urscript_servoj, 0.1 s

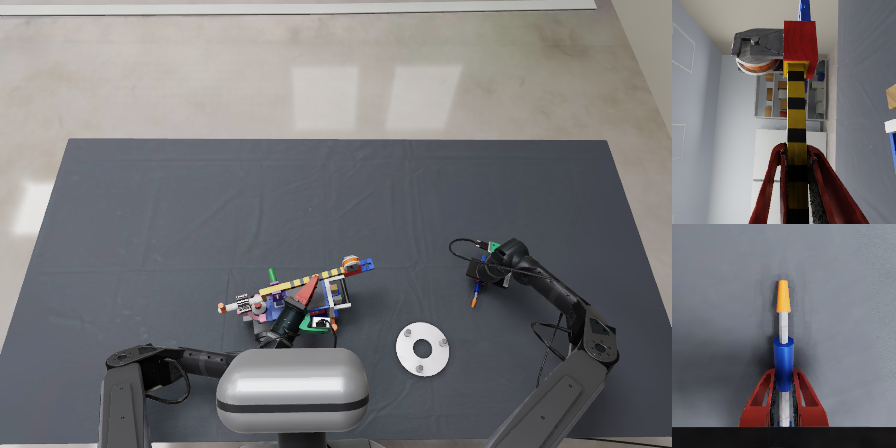R joints 20 124 -98 -15 -67 54, 475 -460 15, 10 -2 -99, 38 93 2, 15. L joints 3 155 -46 131 73 11, 412 -5 225, 86 -50 0, -1 -3 -100, 12. Camera 65 -30 1208, 45 -3 -89, -3 -100 2
servoj([0.3409, 2.1725, -1.7040, -0.2674, -1.1674, 0.9409]) # right
rq_move(217) # right
servoj([0.0601, 2.7103, -0.8072, 2.2874, 1.2720, 0.1927]) # left
rq_move(224) # left

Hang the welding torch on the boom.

servoj([0.3568, 2.1629, -1.6853, -0.2633, -1.1833, 0.9470]) # right
rq_move(255) # right
rq_move(255) # left
